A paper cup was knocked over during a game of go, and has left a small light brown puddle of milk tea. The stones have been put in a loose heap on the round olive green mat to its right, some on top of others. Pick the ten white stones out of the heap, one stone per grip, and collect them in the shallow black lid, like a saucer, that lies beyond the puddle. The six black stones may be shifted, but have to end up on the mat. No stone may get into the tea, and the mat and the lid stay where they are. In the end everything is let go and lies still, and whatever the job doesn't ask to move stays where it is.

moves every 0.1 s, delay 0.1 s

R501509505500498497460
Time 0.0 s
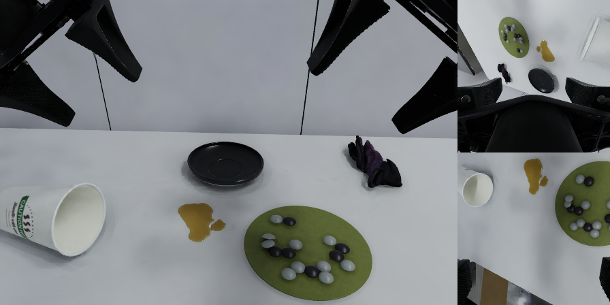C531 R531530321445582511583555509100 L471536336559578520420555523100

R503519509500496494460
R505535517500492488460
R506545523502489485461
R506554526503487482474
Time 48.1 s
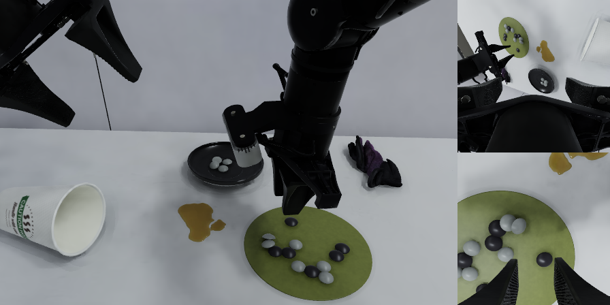C531 R523573336492599506481493598027 L471536336559578520420555523100

R510506484494481491500
R506509488494485492500
R504508492495491494500
R502505494496495496500
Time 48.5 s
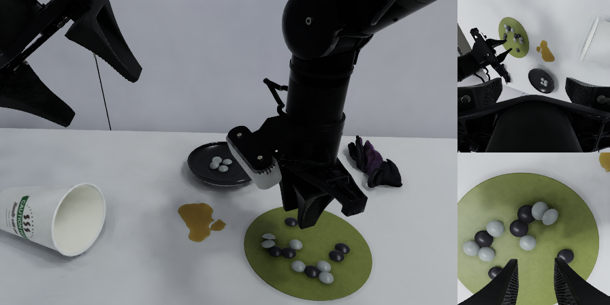C531 R525575332500600500462500593027 L471536336559578520420555523100

R501501497498497498500
R500499498
R500499498
R500499498
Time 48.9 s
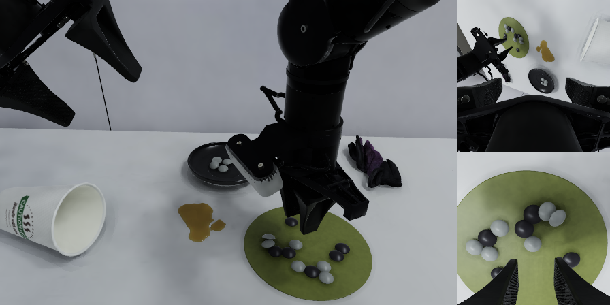C531 R526576331501600498461502592027 L471536336559578520420555523100

R500499498
hold
hold
hold
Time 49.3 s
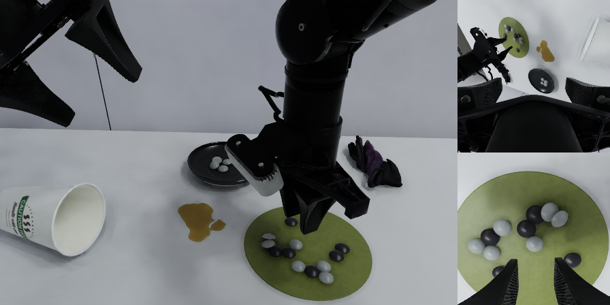C531 R526576331502600497459503591027 L471536336559578520420555523100

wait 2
R501505501
R501511501
R501517502
R501520502
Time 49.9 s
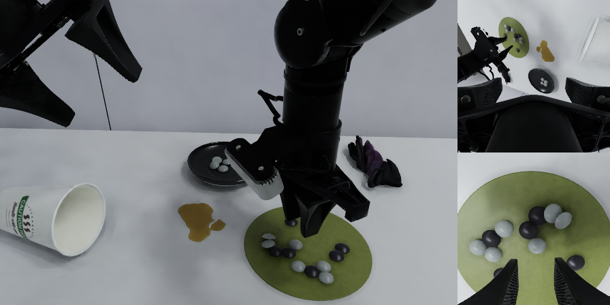C531 R526577331503600496459505591027 L471536336559578520420555523100

R502520502
R503517501
R503513501
R503510501
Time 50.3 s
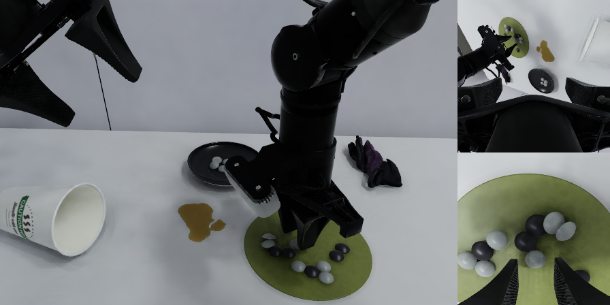C531 R526582331503600496458504591027 L471536336559578520420555523100

R502507500
R502505500
R503503500
R503503500
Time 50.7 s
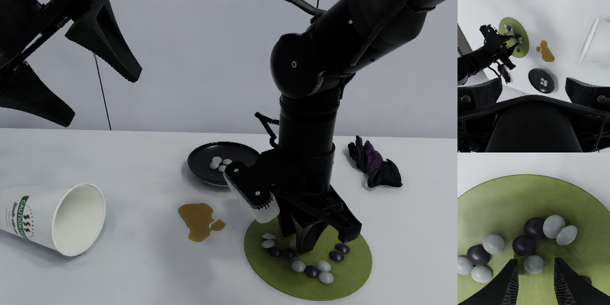C531 R526584331502600496458504591027 L471536336559578520420555523100

R503503500
R503503500
R503502500
R502501500
R502501500
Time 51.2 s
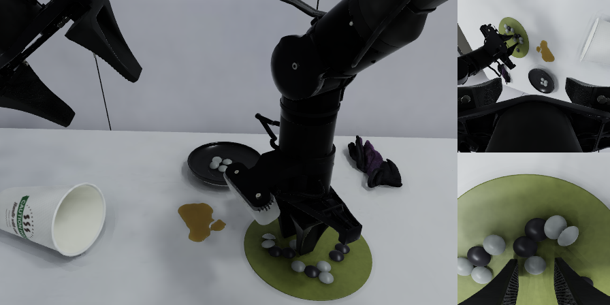C531 R526584331502600497458504591027 L471536336559578520420555523100

R502501500
hold
hold
hold
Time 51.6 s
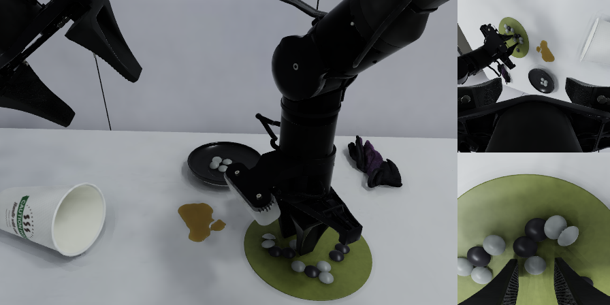C531 R526584331502600497458504591027 L471536336559578520420555523100

R501501500500500500482
R501501500500500500482
R502501499499500500490
R502501497498500499495
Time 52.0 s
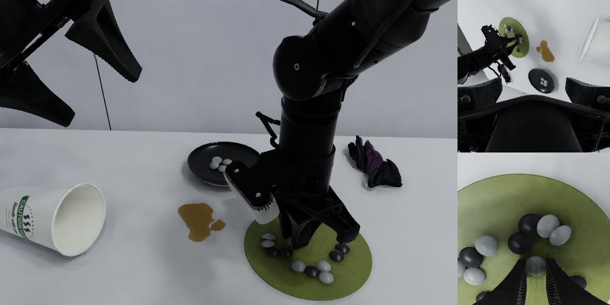C531 R525584332501600499458501591014 L471536336559578520420555523100

R502501497498500499495
R502501497498500499495
R502494497498500499505
R502487497
R498477505500505501490
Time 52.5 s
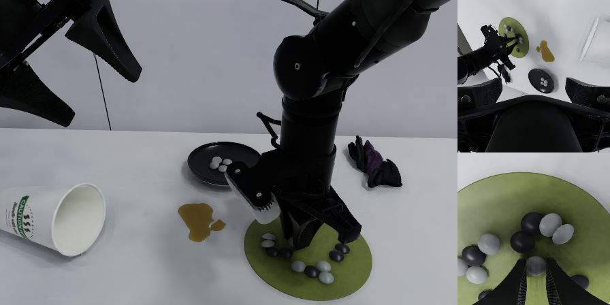C531 R526584331502600497459503591014 L471536336559578520420555523100

R490466515504509505490
R478458538509518510490
R469455555511526513490
R463461566512530515490
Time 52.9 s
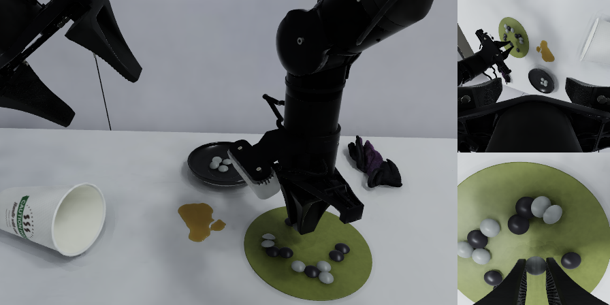C531 R526577336501600498468502595014 L471536336559578520420555523100

R461471568511532515490
R462484566510531515490
R463490563509531515490
R467496555509531515490
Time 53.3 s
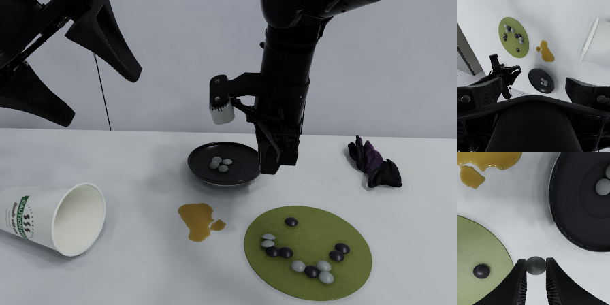C531 R515572360489599513506488599014 L471536336559578520420555523100

R471499548510532515490
R476503537510530515490
R479505532511528514490
R483504524511522512490
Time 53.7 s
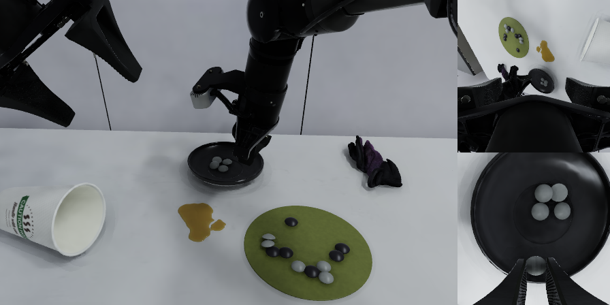C531 R511576370485597521537486592014 L471536336559578520420555523100

R487504516510517510490
R489502510508509507490
R489497509507504505490
R487489509507501504490
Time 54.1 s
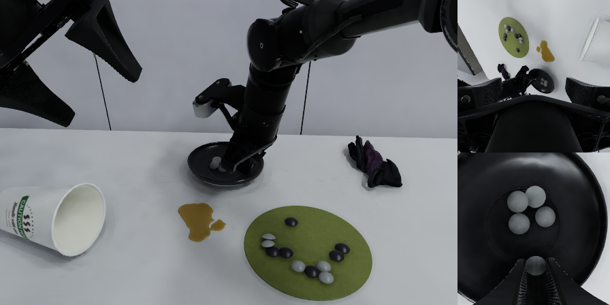C531 R511582372484595528554484583014 L471536336559578520420555523100

R487486509506500504490
R487487507506500504490
R487487507506499504490
R487486507506499504490
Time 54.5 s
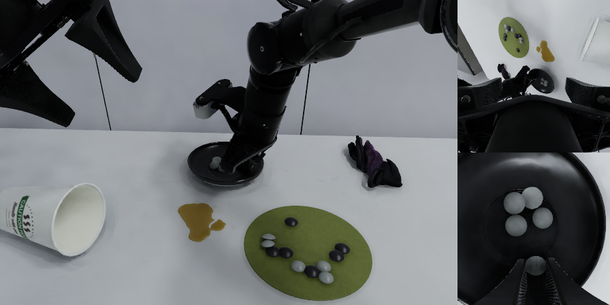C531 R511583373484594529555484582014 L471536336559578520420555523100

R487485508506499504490
R488486506505500503490
R492487505503500502490
R495489504
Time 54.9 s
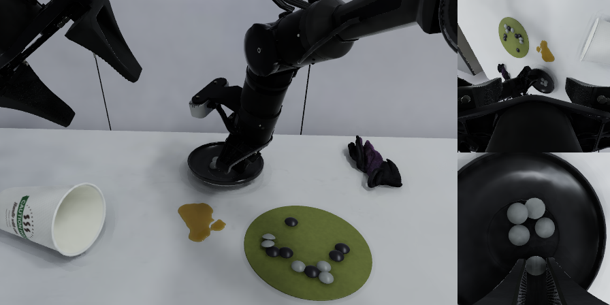C531 R508581374482593532555482582014 L471536336559578520420555523100

R498492504
R500497501
hold
R502502498
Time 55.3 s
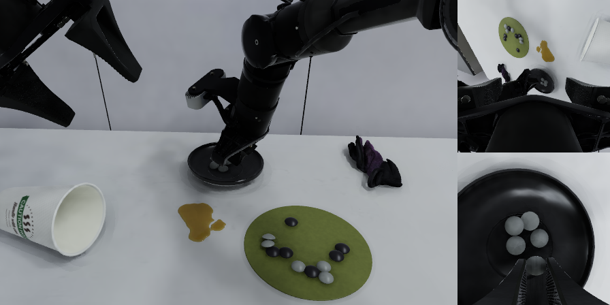C531 R507579375481592534555481581014 L471536336559578520420555523100

R502502499
hold
hold
hold
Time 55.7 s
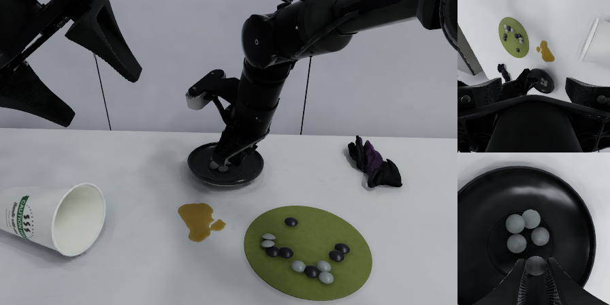C531 R507579375482592534555481581014 L471536336559578520420555523100

hold
R500500500500500500514
R500500500500500500514
R502492496499500500511
R503485493497501499500
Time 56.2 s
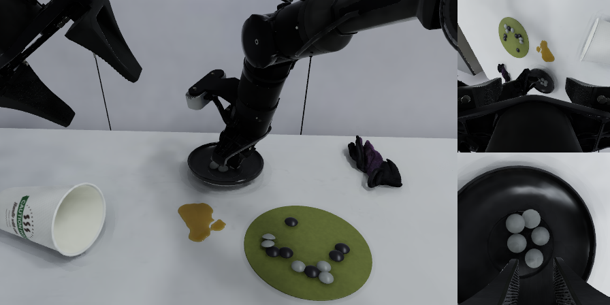C531 R508579375482592533555481581026 L471536336559578520420555523100

R508479478495502498500
R512477464492503497500
R515481449491503496500
R517488440490503495500
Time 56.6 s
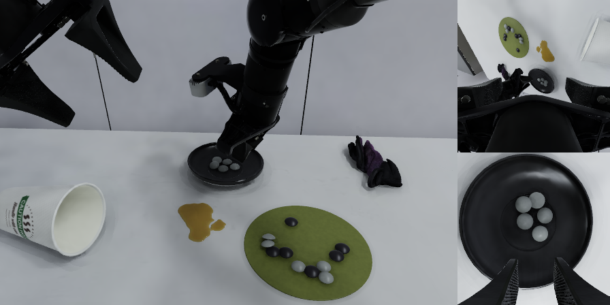C531 R510572368484594529556485581027 L471536336559578520420555523100

R519496435490503495500
R521501434490503495500
R521504436491503496500
R519506440492503496500
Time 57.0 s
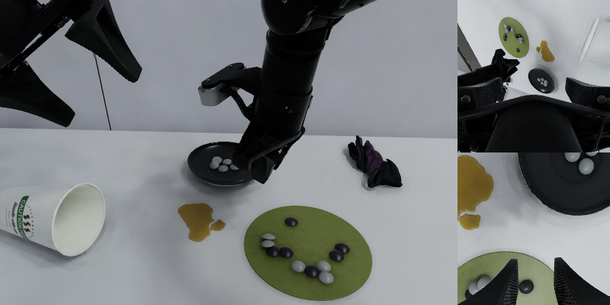C531 R517569347490598518558491581027 L471536336559578520420555523100

R516507448492503496500
R514508454492503496500
R511509463492503496500
R510510467491503496500
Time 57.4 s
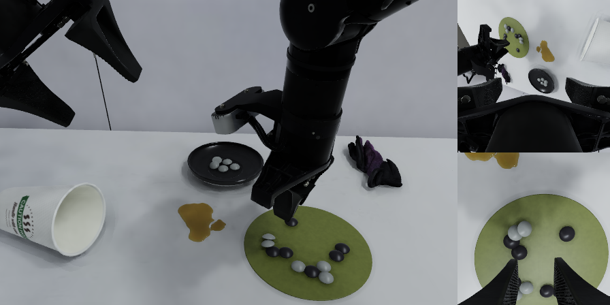C531 R522570331495599510560495580027 L471536336559578520420555523100

R508511473491503496500
R508512476491503496500
R505512483492503497500
R502514487493503497500
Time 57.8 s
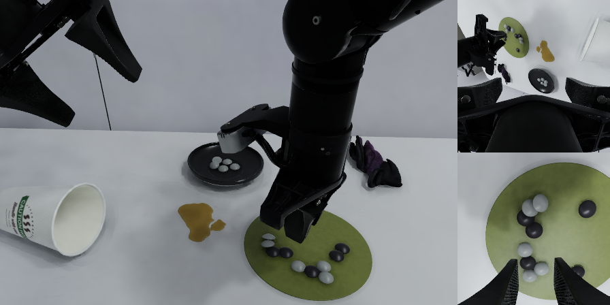C531 R524572325499600503562498579027 L471536336559578520420555523100

R501513490494502498500
R501510492495501499500
R499507494497501499500
R499505495
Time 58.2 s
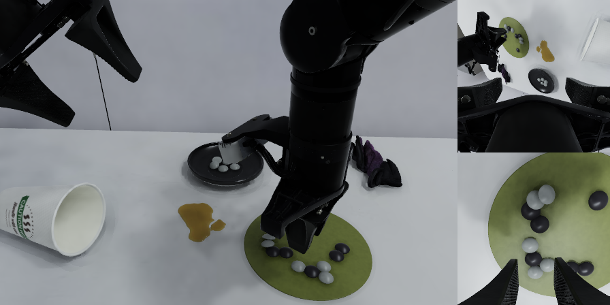C531 R525574323501600500563500578027 L471536336559578520420555523100

R500505495
R500505495
R500505496
R500504496
R500502497
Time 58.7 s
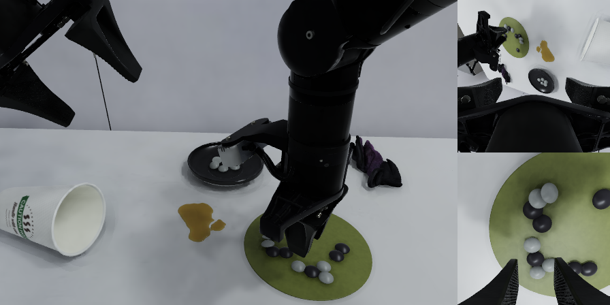C531 R525575322501600498563500578027 L471536336559578520420555523100

R500501498
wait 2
R500506500
R500511501
R499517501
R499520502
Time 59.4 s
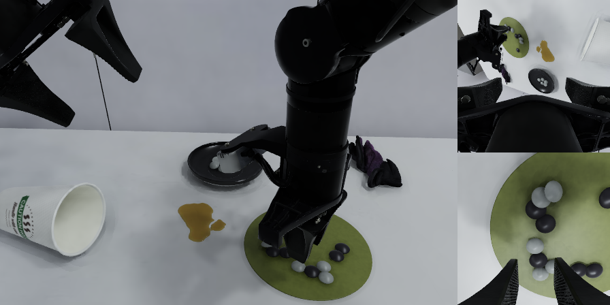C531 R525577322502600497563501577027 L471536336559578520420555523100

R499518503
R499515503
R500511503
R500508503
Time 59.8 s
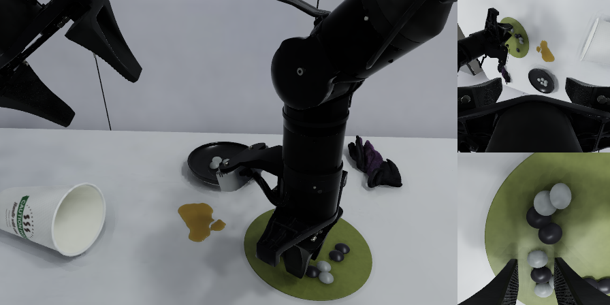C531 R525583321502600496563502577027 L471536336559578520420555523100

R500505503
R500502503
R500501503
R500501503
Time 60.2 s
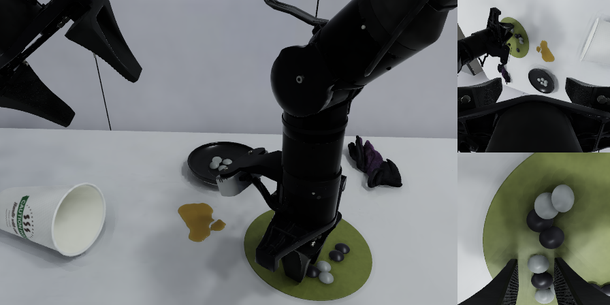C531 R525584321502600496564502577027 L471536336559578520420555523100

R500501503
R500501503
R500501503
R500501502
R500501502501500501482
R500501502501500501482
R498501500500499501490
R497501499500499501495
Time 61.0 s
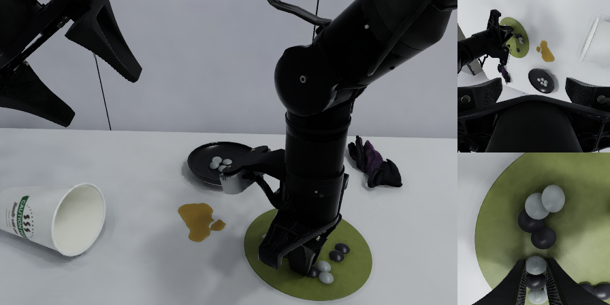C531 R526584322502600497564501577015 L471536336559578520420555523100

R497501499500499501495
R497501499500500501495
R497494499500500501504
R497488499
R498477499
R498467499
R498471499
R498479500
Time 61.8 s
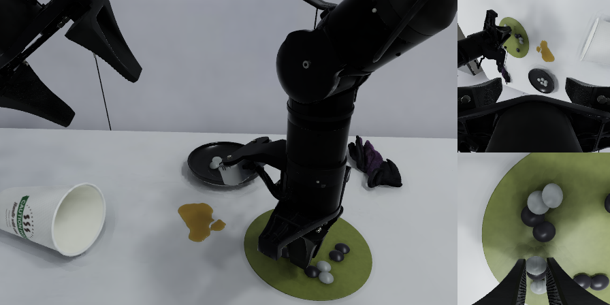C531 R525580322501600497564501576015 L471536336559578520420555523100

R498488500
R499490500
R498490501
R498490501
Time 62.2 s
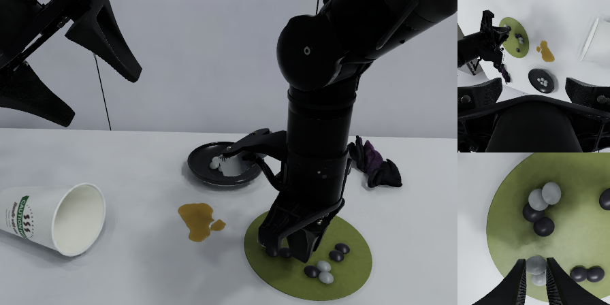C531 R525578322501600497565501576015 L471536336559578520420555523100

R498492501
R499495500
R500498500
hold
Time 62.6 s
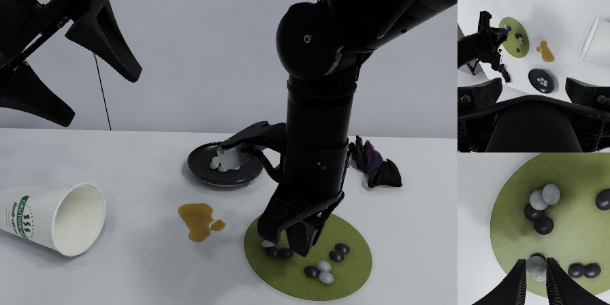C531 R525576322501600497564501577015 L471536336559578520420555523100

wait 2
R495495511501501501490
R490490522503502502490
R483486540506504504490
R480487551507506505490
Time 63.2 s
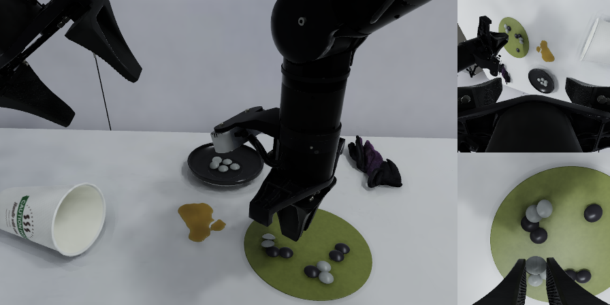C531 R522572327498600501564500577015 L471536336559578520420555523100

R477491561508507506490
R475494566508508507490
R475500566508508507490
R476505564508508506490
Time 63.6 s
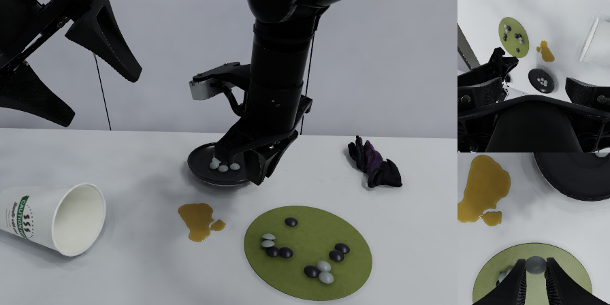C531 R511567351490598514569497573015 L471536336559578520420555523100

R480512555507508506490
R484517547507508506490
R490523535507508506490
R493526527508508507490
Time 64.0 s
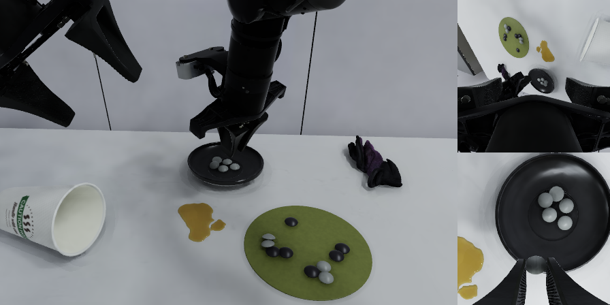C531 R505569365485596522573496568015 L471536336559578520420555523100

R496526518507507506490
R499525511506506505490
R502523506503504502490
R503520504502503501490
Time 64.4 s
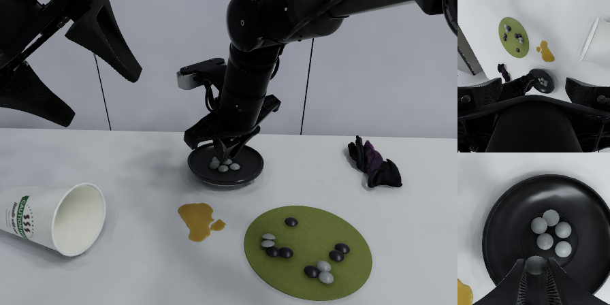C531 R502575369480594529577496564015 L471536336559578520420555523100

R504514504
R505511504
R505509503
R505509503
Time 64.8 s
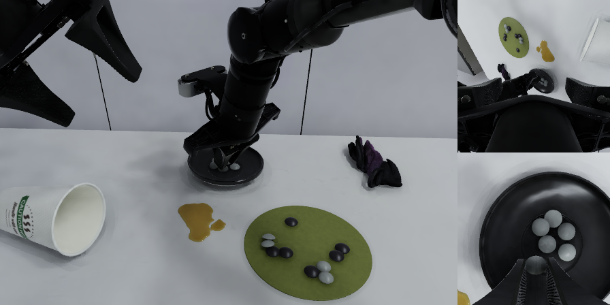C531 R502577370480593531578496563015 L471536336559578520420555523100

R505509503
R505508503
R505508502
R504506502
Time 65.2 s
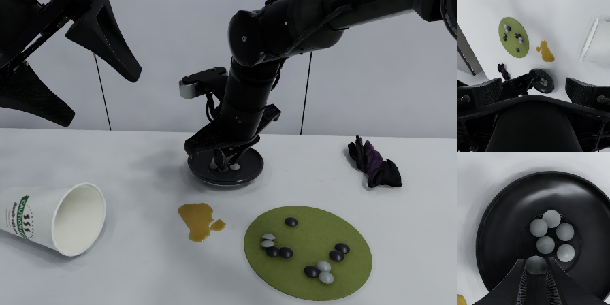C531 R503578370480593531578496562015 L471536336559578520420555523100

R502503501
hold
hold
hold
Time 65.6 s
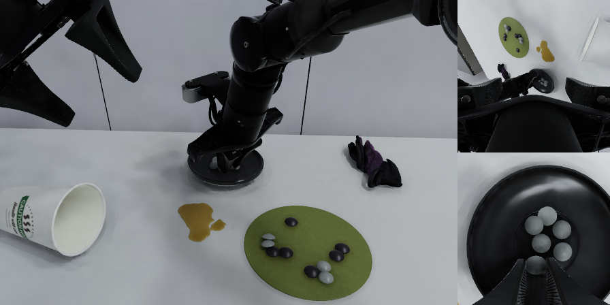C531 R504580370481593531578495562015 L471536336559578520420555523100

R499499500500500500514
R499498500500500500514
R502490496498500499510
R504482492497501499500
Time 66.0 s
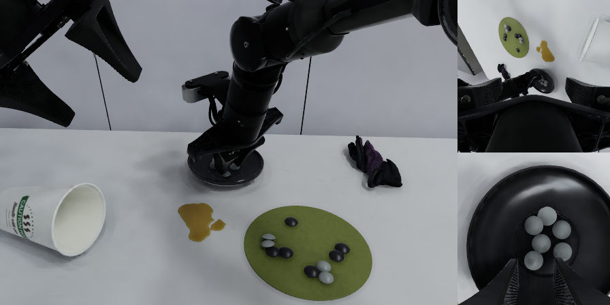C531 R504580370481593531579495562027 L471536336559578520420555523100

R512476477495503498500
R519469465494504497500
R527473451492505497500
R530480441491505496500
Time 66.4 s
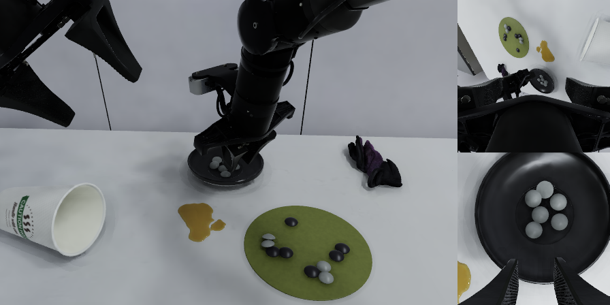C531 R510573361485595526581497558027 L471536336559578520420555523100

R532489435491504496500
R531493435492504496500
R529497438493504497500
R528499441493504497500
